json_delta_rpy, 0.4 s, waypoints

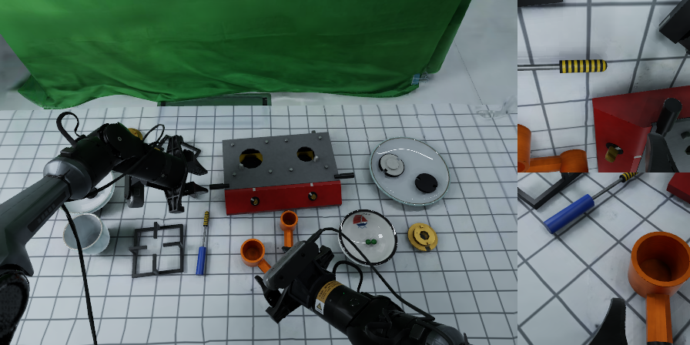R 234 -10 73, 51 56 -66, 73 -68 -1, 65. L 399 140 84, 20 -48 -85, 98 10 18, 33. Camera 89 18 676, 49 1 -87, 1 -100 0

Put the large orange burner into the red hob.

{"right": {"position": {"x": 26.7, "y": 27.0, "z": -21.1}, "rotation": {"roll": -1.5, "pitch": 1.0, "yaw": 1.2}}, "left": {"position": {"x": 0.2, "y": 0.0, "z": 0.1}, "rotation": {"roll": 0.0, "pitch": -0.1, "yaw": 0.0}}}
